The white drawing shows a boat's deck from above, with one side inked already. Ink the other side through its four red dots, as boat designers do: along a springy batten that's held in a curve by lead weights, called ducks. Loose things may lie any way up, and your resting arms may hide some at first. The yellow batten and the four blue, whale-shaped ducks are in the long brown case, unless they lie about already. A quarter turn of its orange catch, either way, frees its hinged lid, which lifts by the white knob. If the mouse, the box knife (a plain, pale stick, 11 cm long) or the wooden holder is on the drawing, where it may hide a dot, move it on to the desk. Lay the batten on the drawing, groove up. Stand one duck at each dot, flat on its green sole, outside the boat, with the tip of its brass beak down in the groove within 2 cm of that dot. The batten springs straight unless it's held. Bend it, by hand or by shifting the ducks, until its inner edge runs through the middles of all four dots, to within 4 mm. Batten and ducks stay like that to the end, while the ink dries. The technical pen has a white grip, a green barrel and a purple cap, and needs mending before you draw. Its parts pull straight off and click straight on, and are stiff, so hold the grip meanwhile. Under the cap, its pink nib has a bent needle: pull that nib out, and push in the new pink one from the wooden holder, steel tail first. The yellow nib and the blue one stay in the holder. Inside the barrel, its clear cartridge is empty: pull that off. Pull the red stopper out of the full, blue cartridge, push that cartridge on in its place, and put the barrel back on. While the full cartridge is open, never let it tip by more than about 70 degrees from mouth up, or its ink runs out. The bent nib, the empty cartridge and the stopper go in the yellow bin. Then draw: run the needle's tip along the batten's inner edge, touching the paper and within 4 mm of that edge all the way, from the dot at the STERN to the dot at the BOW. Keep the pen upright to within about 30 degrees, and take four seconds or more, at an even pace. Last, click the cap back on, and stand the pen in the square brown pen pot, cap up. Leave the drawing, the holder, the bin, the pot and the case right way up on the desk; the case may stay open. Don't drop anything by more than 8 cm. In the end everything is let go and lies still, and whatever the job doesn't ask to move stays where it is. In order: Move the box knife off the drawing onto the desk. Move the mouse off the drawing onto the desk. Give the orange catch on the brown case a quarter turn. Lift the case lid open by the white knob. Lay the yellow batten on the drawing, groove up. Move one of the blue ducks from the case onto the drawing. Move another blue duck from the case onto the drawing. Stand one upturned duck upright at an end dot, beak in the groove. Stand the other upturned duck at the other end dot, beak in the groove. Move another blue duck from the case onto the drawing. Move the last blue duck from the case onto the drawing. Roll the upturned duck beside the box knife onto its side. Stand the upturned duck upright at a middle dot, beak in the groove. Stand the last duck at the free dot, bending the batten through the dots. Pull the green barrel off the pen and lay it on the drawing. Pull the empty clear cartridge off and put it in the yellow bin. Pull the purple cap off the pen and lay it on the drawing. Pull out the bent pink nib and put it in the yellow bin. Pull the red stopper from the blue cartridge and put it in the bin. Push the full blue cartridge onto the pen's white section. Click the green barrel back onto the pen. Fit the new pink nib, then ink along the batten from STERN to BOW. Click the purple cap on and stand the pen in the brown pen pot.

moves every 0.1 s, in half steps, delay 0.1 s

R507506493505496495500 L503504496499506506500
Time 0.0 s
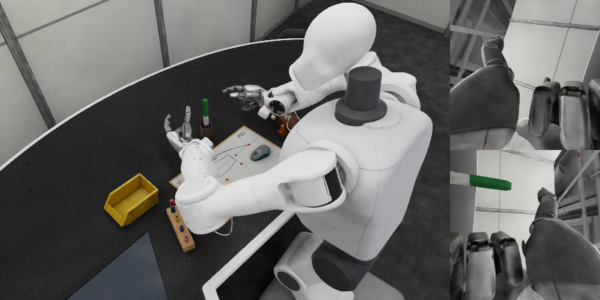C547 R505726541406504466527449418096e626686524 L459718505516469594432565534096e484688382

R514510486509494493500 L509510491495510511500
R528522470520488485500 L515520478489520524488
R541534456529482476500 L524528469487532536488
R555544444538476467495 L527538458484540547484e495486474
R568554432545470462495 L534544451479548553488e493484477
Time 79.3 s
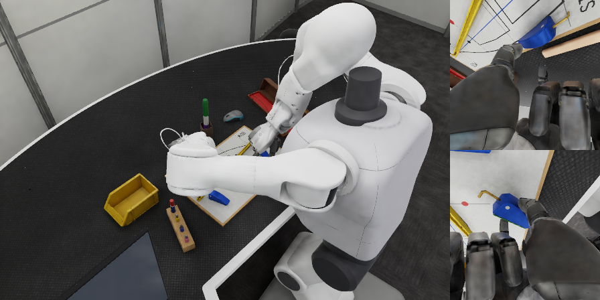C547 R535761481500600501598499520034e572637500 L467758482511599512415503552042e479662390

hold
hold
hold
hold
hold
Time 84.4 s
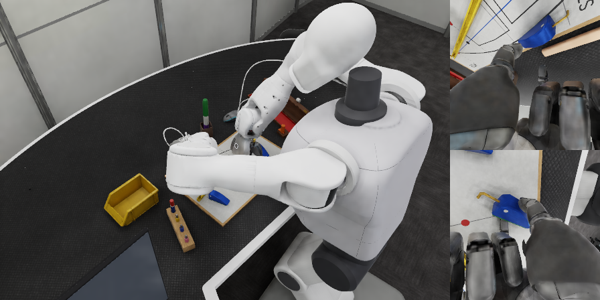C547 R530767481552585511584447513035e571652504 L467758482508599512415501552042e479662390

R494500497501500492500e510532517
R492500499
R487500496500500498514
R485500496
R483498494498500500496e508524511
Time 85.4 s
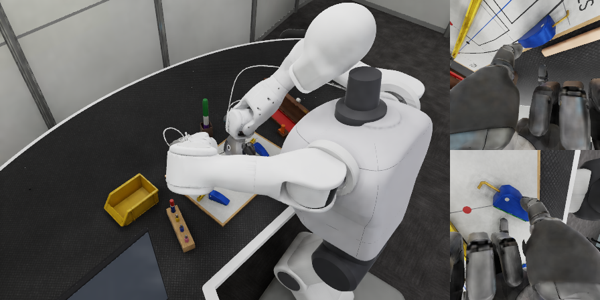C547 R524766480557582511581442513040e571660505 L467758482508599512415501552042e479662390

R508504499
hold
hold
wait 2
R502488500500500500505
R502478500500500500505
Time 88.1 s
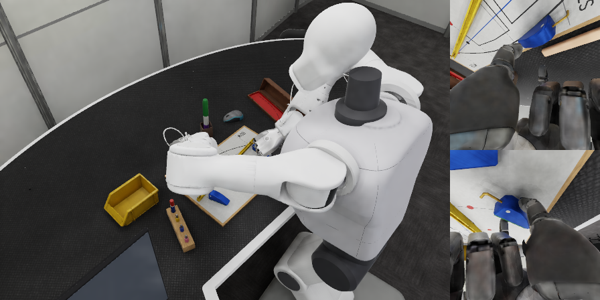C547 R534769482475597496595525517036e605665526 L467758482508599512415501552043e479662390

hold
R498500500503500492490
R496498499504500485490
R492496499505500475490
R490494499507500465490
R490494497509498460490
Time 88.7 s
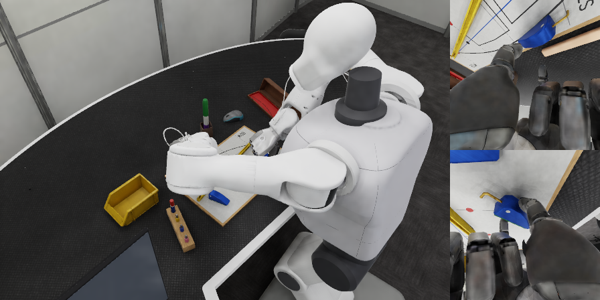C547 R533768482491600499598509518036e600662524 L467758482508599512415501552043e479662390

R490494497509498460490
R490494497509500460490
R490496497507500461490
R489496495507498463490
R487498496509498462490
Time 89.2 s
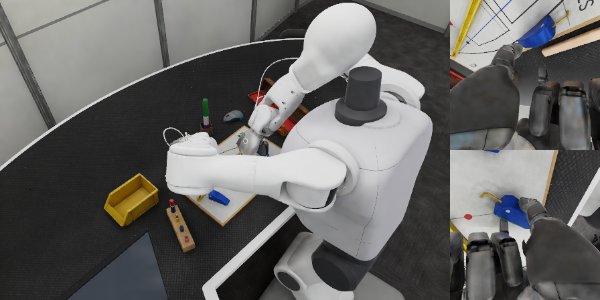C547 R530767482529595507594470517036e586658517 L467758482508599512415501552043e479662390

R487498496507500463490
R489498495507500465490
R493500495505500475490
R495500495502500484490
R498500498501500492490e496516497
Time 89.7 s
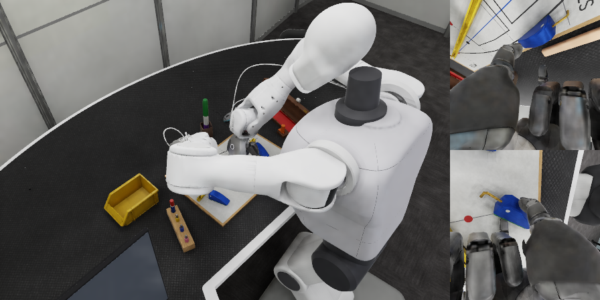C547 R527767481556582512581443514036e573660508 L467758482508599512415501552043e479662390

Re505512505
hold
hold
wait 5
R496500501500500500506
R490500499
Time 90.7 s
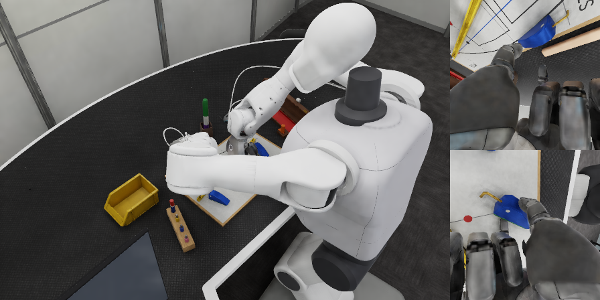C547 R527767481558581512579441514036e573662507 L467758482508599512415501552043e479662390

R487498496500498500514
R487498496
R488498498e504520503
R488500498500500500495e507524505
R488500498
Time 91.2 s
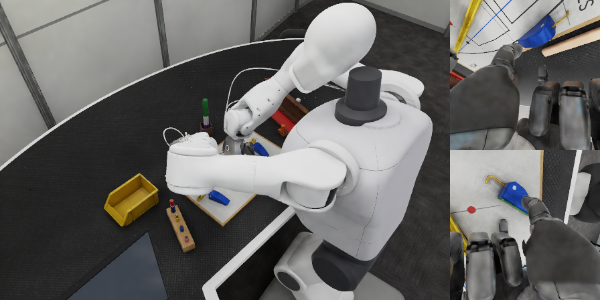C547 R523766480557581513579441515044e572664506 L467758482508599512415501552043e479662390

R485498496
R485498496
R485500496
R485494496500500500506e502518500
R487486496500500500506e504514503
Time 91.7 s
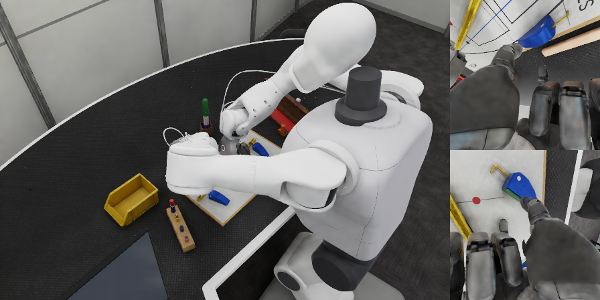C547 R519766480557581513580441515042e571666505 L467758482508599512415501552043e479662390

R494488501501500506500
R498490500500498512500
R500482502500498528500
R500474502502498542500
R506472503503498550500
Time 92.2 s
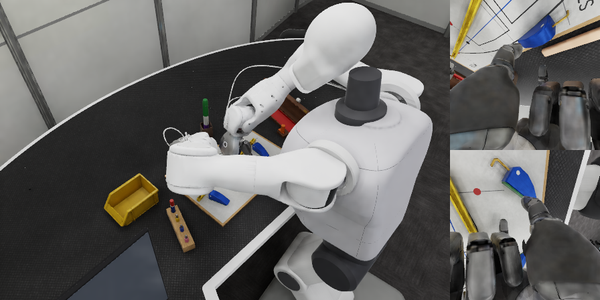C547 R518761479543589514588455516043e578664511 L467758482508599512415501552043e479662390

R514474500501498552500e588488557
R518480500500498544500e579498544
R520486499501498538500
R514490500499498526500
R508494501500500516500
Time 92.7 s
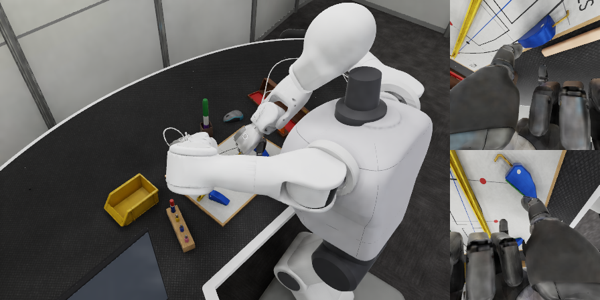C547 R523756478503599515598494518043e596661523 L467758482508599512415501552043e479662390

R502498500501500508500
hold
hold
hold
R508506503495500507500
R517512506490502513500
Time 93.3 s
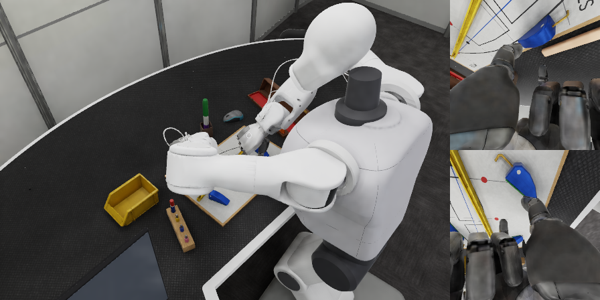C547 R524756478497599515598501519043e601662524 L467758482508599512415501552043e479662390

R534526514479504525500
R547536518471504536500
R534544514481504523500
R515550508493504509500
R504538501
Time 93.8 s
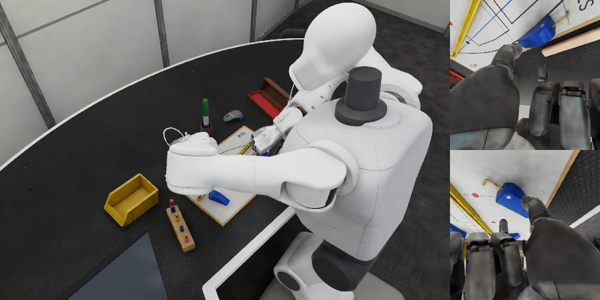C547 R532764482475597498596525514043e614670527 L467758482508599512415501552043e479662390

R502526500
R500512500500500500477
R500504500500500500477
R500502500500500500490
R500500500500500500490
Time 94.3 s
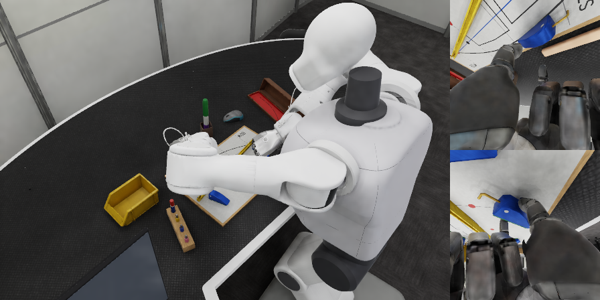C547 R532769482474597498596526513035e613674527 L467758482508599512415501552043e479662390

R500500500500500500490
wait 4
R500500500501500492490
R498498500502500486490
R496496501504500473490
R492496499505500463490
R490494497507498461490
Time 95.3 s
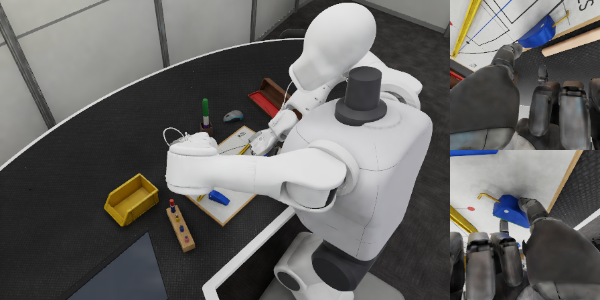C547 R531768482490600500599510513035e608671526 L467758482508599512415501552043e479662390

R490494497507498461490
R492496497505500461490
R490496497507500461490
R490496497507500461490
R490498497505500461490
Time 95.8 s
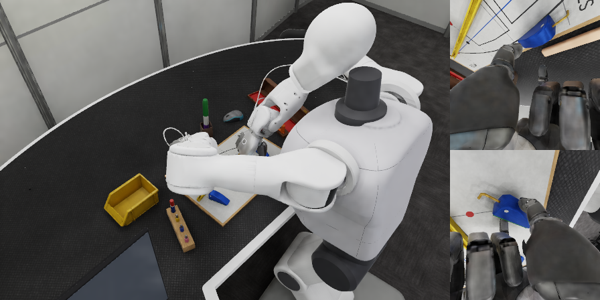C547 R528767481529596506595471513035e592667521 L467758482508599512415501552043e479662390

R490498497505500461490
R489498495505498463490
R493498495503498473490
R496500497502500484490
R498500498501500492490
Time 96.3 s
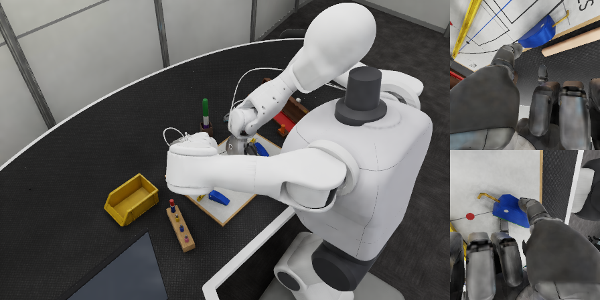C547 R526767481556582510581443512035e578667511 L467758482508599512415501552043e479662390

hold
hold
hold
R496500499501500504507
R492498497499500506500
R484498498497502510514
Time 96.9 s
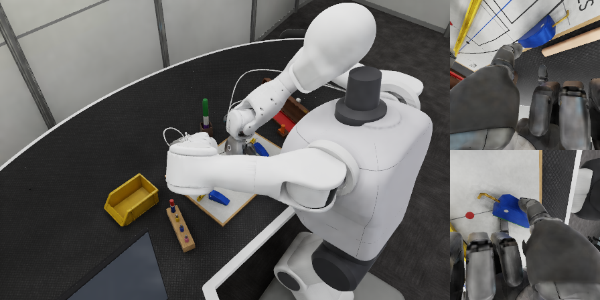C547 R525767480557582510581442512035e576668510 L467758482508599512415501552043e479662390

R479496497498500514500
R482496498500500514496
R482496498500500514492
R480494499498500516504
R478494501498500516506
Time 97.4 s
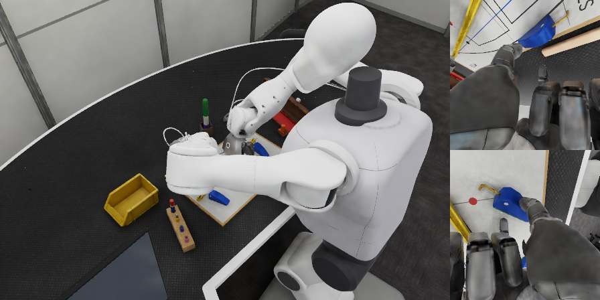C547 R521765479547588508587452513038e579667512 L467758482508599512415501552043e479662390

R482490500500500514506
R488482502501500510505
R494482501502500512500
R498486502502500516500e525496519
R501478504506498527500
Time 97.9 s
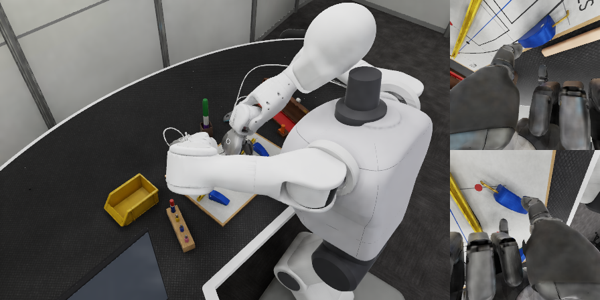C547 R518762479535593508592464513043e583665515 L467758482508599512415501552043e479662390

R502468502508498541500
R512472502508498541500
R521482503507498535500
R516490502503500526500
R512494500502500516500
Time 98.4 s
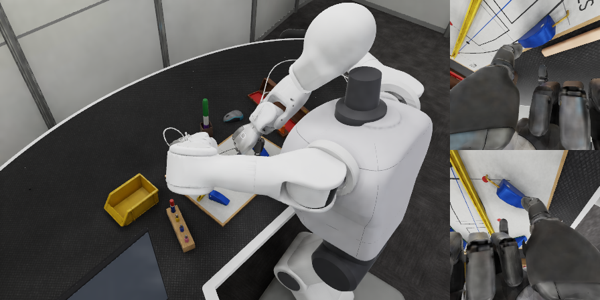C547 R521756479503599514599495514043e596662523 L467758482508599512415501552043e479662390

R506496501503500506500
hold
hold
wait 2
R498514500
R498528500500498502500
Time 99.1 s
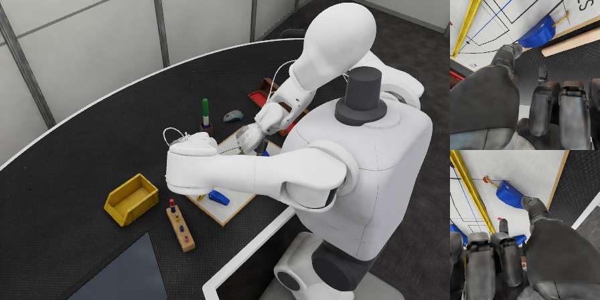C547 R522756479499599515599499514043e598663524 L467758482508599512415501552043e479662390

R500542498500496502496
R500552498
R500542498
R500528498
R500514500500500500471
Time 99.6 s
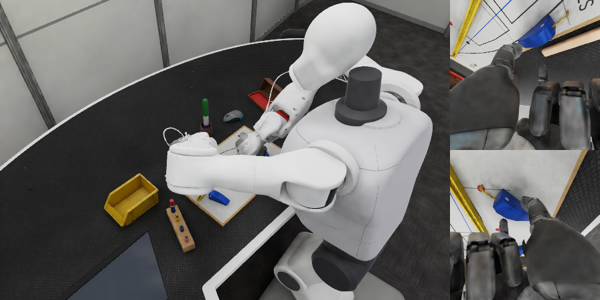C547 R522766479498599515599500515042e596668522 L467758482508599512415501552043e479662390

R500502500500500500471
R500500500500500500491
R500500500500500500491
R500500500500500500491
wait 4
R500488500
R500474500
R499470506498488500490
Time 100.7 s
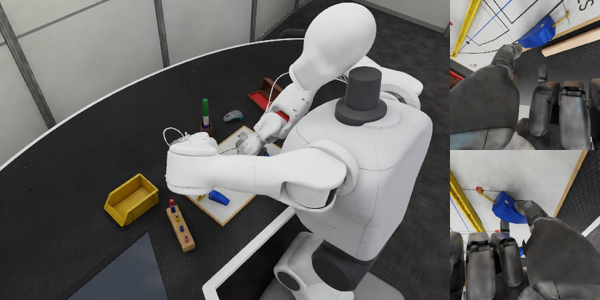C547 R522766479498599516599500515024e595668522 L467758482508599512415501552043e479662390

R497472510498476500490
R495488521500456502490
R494504527500438502490
R493508523502444500490
R494506517502454500490
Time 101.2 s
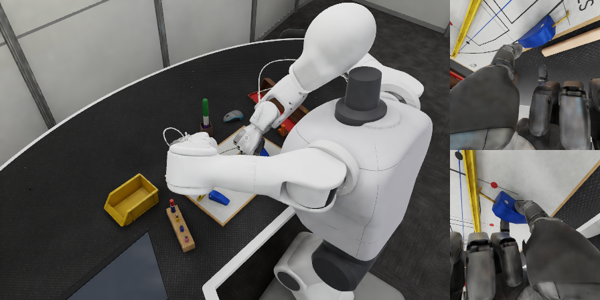C547 R521763483492599513586500551024e595663522 L467758482508599512415501552043e479662390

R496504513500468500490
R497504508500480500490
R500502502500492500490
hold
hold
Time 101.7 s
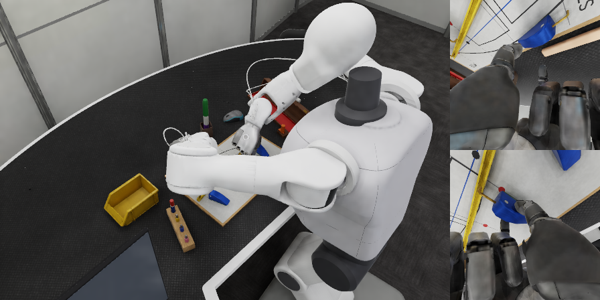C547 R521764486490599511573500568024e591664521 L467758482508599512415501552043e479662390

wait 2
R496504503496498499490 L500514498500502500500
R495508505493498495490 L500528498500504500500
R498508500496498497490 L502542498500506500496
R500506498 L502552498500506500500
R500508498e487494494 L502542498
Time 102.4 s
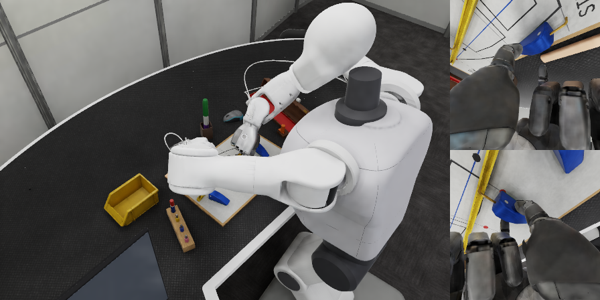C547 R520765487492599508573500569024e590665520 L467764482508599512416500555042e479665392

R500510498e485494492 L504528497e505506520
R498506498 L502514500500502500472e504496518
R500506498 L500502502500502502472
R505504493 L500500502500500500492
R511500490 L500500500500500500492
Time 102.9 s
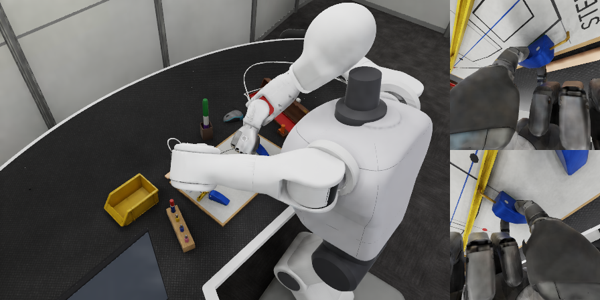C547 R521767486492599508572500569024e588665519 L467770481509599512417501556023e480667395

R517500490 L500500500500500500492
R518500487e498482500
R518500487e498482498
R518498485 Le502488512
R517500488 Le502486514
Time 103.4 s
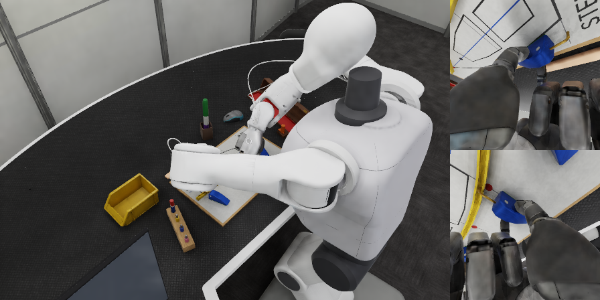C547 R525767483491599508572501569024e589662519 L467770482509599512417501556023e480667395

R513500490
R509500495502500502490
R504502499504500503490
hold
R500502498503500504490
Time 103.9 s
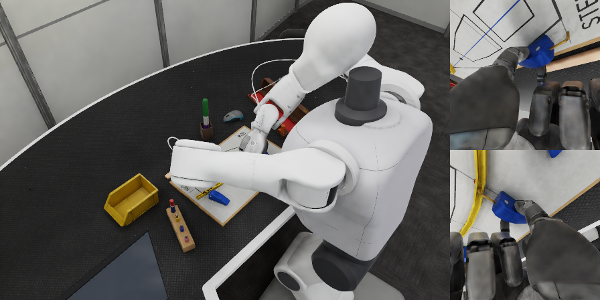C547 R528767481490599510572500569024e590661520 L468770482509599512417501556023e480665397

R500502498503500504519
R502500500502500500519 Le501490510
R502500500500500500511 Le501490510
hold
hold
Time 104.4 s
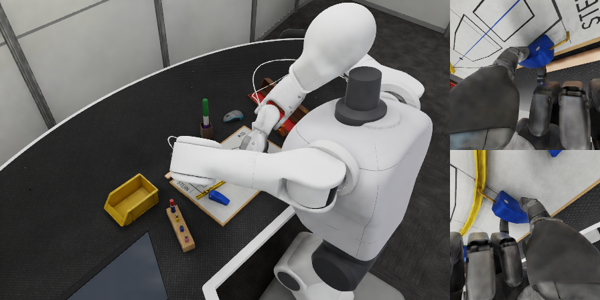C547 R528767481488599511572501569037e590661520 L468770482509599512417501556023e481664398

hold
hold
hold
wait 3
R500488500 L500488500
R500476500 L500476500
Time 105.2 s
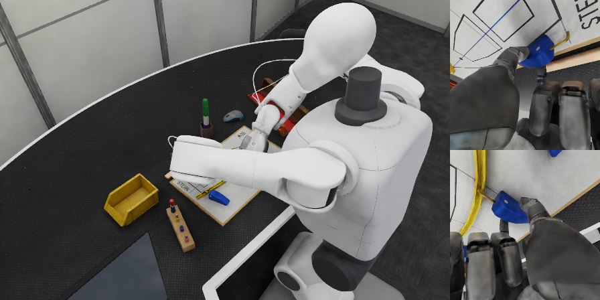C547 R528767481488599511572501569037e591661520 L468769481509599511417501556023e480663398

R495462509496504501500 L512464496500510500490
R490450515490508501500 L525458491500522500490
R477462537469528506500 L550462483502546502490
R465478557449544511500 L571470474502564500490e498454484
R463484568445548511500 L579478471500568500490e501460494
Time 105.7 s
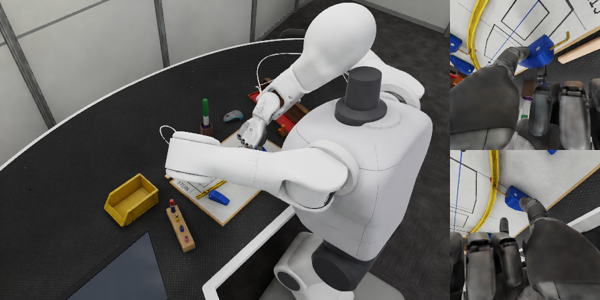C547 R524757487485599495582515556037e598660523 L477761478511599509435501576023e479656393

R459486568443550510500 L579482475500572502490
R461486568443550510505 L581498473500572500490
R461486568443548512505 L581508475500570500490
R460488566445552511500 L579520475500568500490
R462488564447554511500 L575528476500568500490
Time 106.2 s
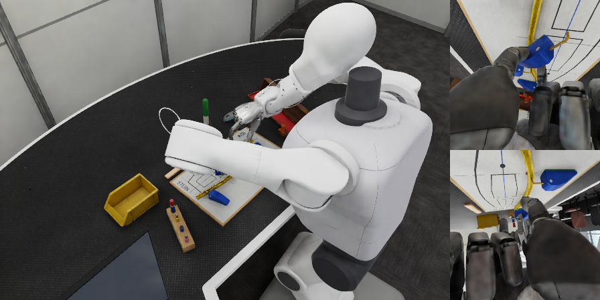C547 R512753506463582456592539495041e607678524 L499760470514599500498500600023e480650396

R462486564449556509500 L564528477500556500490
R462488564450558507500 L552522483500546500490
R462488564452558506500 L537516489498532498490
R464488563452558506500 L523510493500518498490
R465488557456554506500e510540483 L512504496500508500490
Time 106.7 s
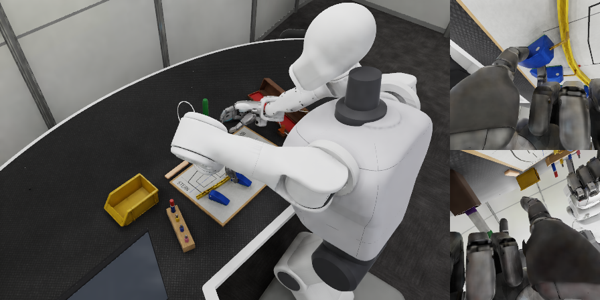C547 R501749525430554453567527431041e611691521 L513765465513599493541501591023e483653404

R466488551458550506500e506536481
R473490542467542506500
R478492533474532503500
R485494522480522503500
R490496513488516502500
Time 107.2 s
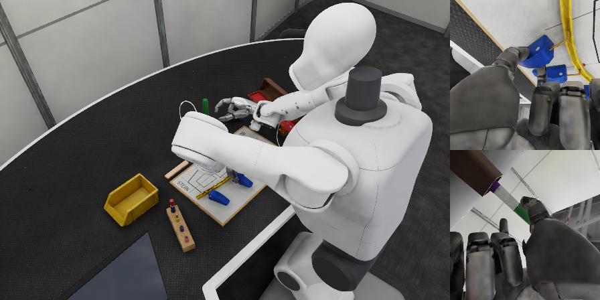C547 R494746537412538470533503406041e611698517 L514766465513599493542501591023e483654405

R495498507494508501500
hold
hold
hold
R492504497500508500500 L498502500500500498490
R485506492500518500500 L498504500497498496490
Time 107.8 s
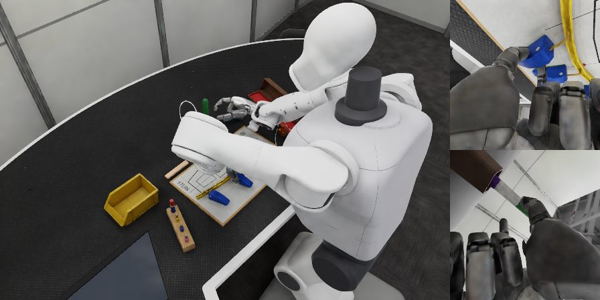C547 R493746538410536474527499404041e610699516 L514766465513599493543501590023e483654405

R476510483500530500500 L498506500497498494490
R467514480502540500500 L498506500497498494490
R463514483502526500500 L500506500
R462512491500510500500 L500508500
R469510496 L500510500
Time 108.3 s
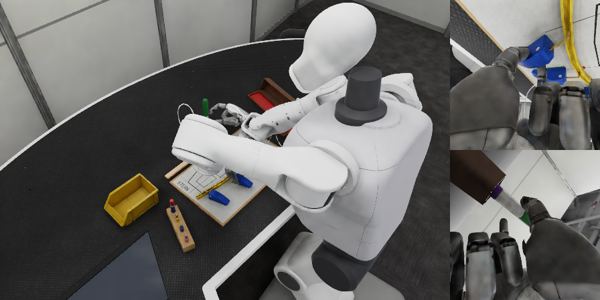C547 R485749535407536497503500400041e601703511 L514767465516598491541501591023e483656405

R473510496e478522471 L498510500
R486506498500500500460e491520479 L498508500
R498502498500500500460 L500506500
R500500502500500500484 L502504500
R500500500500500500485 L504502497
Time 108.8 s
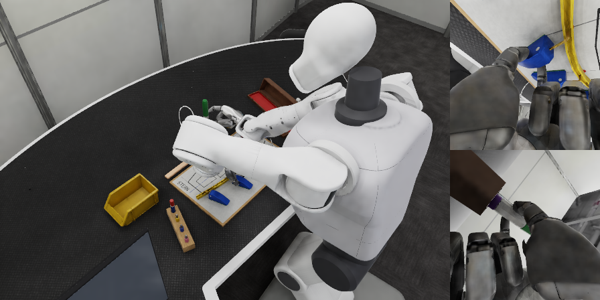C547 R481751534407536499502500400018e597706506 L514769465516598491541501591023e483657406

R500500500500500500485 L505502495
L503500496
L502500498500500502490
Re507514491 L500502500503500506490
Re507516489 L500504500503500506490
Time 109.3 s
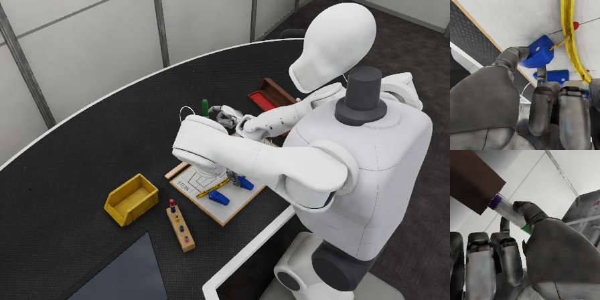C547 R481751534407536499502500400018e597707506 L515769464515598492541502591023e483657406

L500502500503500504490
L500502500502500502520
L500502500500500500520
L500502500500500500511
hold
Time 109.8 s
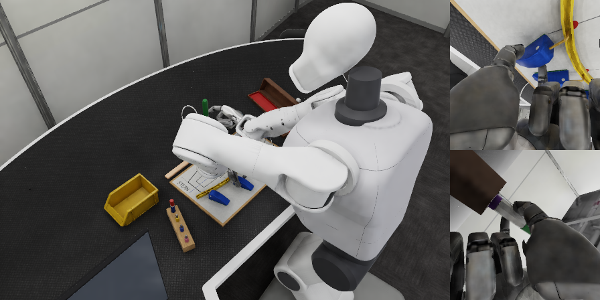C547 R481751534407536499502500400018e597708505 L515770464513599493541501591036e483656406

hold
hold
hold
hold
hold
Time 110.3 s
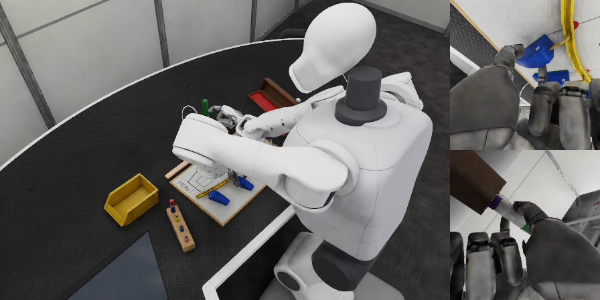C547 R481751534407536499502500400018e598708505 L515770464513599493541501591037e483656406

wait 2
R500488500 L500488500
R500474500 L500476500
R501446504 L496450503500496498500
R501424504 L496430503499492496500
R503416506e525470533 L493406507500472488500
R503416504e524474529 L491388511501454480500
